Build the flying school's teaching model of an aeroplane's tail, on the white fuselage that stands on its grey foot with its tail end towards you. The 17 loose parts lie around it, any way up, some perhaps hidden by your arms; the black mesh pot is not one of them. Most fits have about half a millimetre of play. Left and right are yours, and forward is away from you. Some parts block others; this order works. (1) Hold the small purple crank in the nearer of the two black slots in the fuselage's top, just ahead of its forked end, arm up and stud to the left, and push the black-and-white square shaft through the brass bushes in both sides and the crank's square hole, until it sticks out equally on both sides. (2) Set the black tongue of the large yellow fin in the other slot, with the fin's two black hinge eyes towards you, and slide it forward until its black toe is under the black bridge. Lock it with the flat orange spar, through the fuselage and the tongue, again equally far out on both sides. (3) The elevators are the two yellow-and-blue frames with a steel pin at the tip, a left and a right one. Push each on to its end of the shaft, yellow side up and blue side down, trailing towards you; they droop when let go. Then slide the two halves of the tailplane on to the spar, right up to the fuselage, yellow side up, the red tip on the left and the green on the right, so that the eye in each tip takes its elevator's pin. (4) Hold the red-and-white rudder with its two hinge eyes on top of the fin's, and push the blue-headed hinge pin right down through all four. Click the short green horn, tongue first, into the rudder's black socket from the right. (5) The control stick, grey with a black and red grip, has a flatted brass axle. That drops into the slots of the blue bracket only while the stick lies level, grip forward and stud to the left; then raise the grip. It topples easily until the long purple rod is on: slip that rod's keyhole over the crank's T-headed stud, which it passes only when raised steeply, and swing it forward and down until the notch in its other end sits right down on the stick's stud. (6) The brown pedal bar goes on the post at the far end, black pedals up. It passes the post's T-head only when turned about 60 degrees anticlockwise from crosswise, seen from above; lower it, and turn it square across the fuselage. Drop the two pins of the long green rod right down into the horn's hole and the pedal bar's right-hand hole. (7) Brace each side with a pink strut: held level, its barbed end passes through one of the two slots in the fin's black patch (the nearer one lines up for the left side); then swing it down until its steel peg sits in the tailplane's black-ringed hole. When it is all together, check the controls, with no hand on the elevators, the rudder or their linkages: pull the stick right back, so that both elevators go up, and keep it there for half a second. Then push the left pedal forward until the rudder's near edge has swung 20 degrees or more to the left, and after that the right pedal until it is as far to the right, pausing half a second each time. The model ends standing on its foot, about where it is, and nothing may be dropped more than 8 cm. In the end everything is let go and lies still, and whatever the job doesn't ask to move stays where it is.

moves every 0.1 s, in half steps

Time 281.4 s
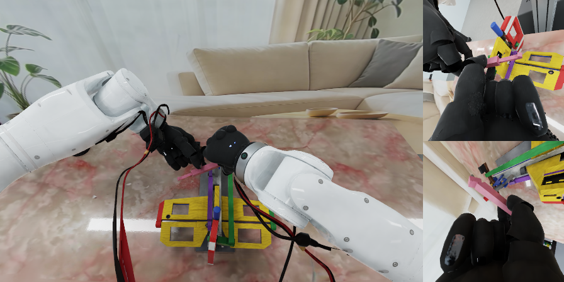C547 R505611336478597513540521411010e596591256 L494612332571515431504597525017e407568284

R504496508 L494502498
R504496508 L494504498500500500509
R505496506 L494504498500500500509
R504496505 L483502510
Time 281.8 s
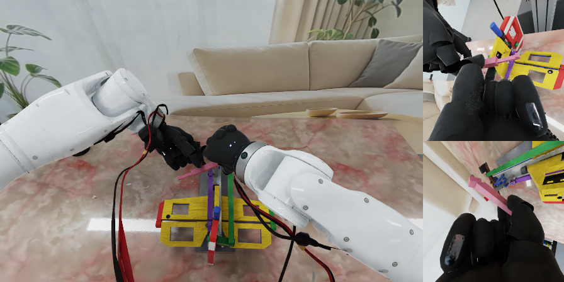C547 R506611336478597513540521411010e596591256 L493612332571515431504597526023e406568284

R502498504 L476500520
L473498525e501478508
L485500514e500482507
L484502513
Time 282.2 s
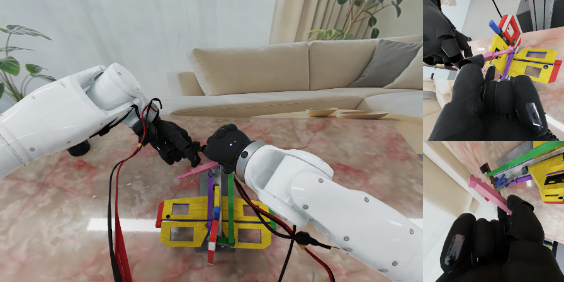C547 R506611337478597514539522411010e596591256 L489611336571515431504597526023e406565285

L484504513
L485502511
L489502509
L488502511
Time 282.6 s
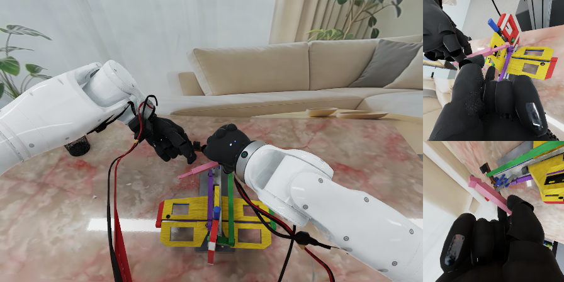C547 R506611337478597514539522411010e596591256 L487610338571515431504597526023e406564285

L488502511
L489502509
L494504505
L497504500
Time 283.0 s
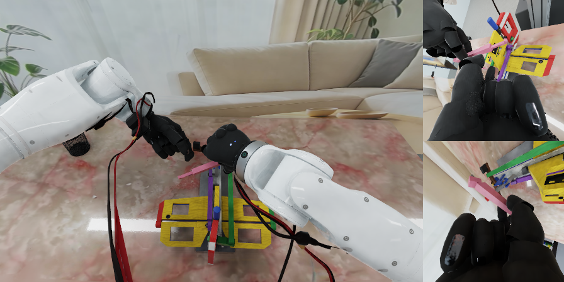C547 R506611337478597514539522411010e596591256 L485610340571515431504596526023e407563286

L498504499
L498504499
L498504499
L498504499
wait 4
R543508501494508505492
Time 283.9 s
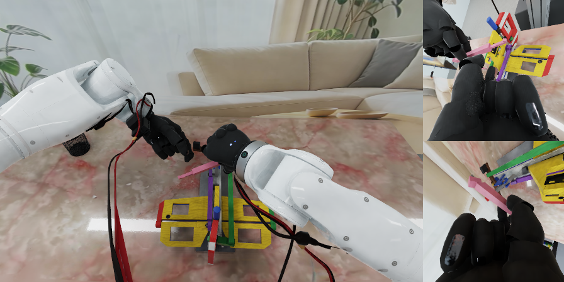C547 R507611337477596513538521410010e597590255 L485611340571515431504597526024e408563287

R587516502488518511492
R610524507479524519492 L540492502504512512500
R606524506475526529492 L584484503507524522500
R605538500476522517492 L613472503511532522500
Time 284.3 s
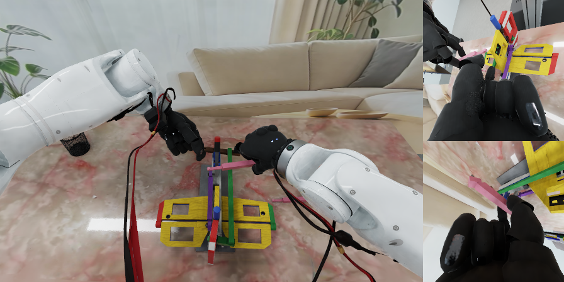C547 R527615338464593503521511403010e606585246 L496609340561524424497596528024e419559292

R599552489478516504492 L605476508510530524500
R562564468484504484492 L602476508510528524500
R531568456490494469492 L604476509512528525500
R483550459492492480492 L561486507507516515500
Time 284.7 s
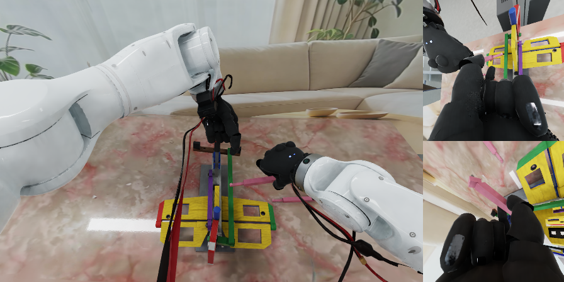C547 R538627333475597495518500402010e610581241 L516605340539537416488593536024e446550297

R457530474496496495492 L520494507504504505500
R465510490 L491502509
R486504492
hold
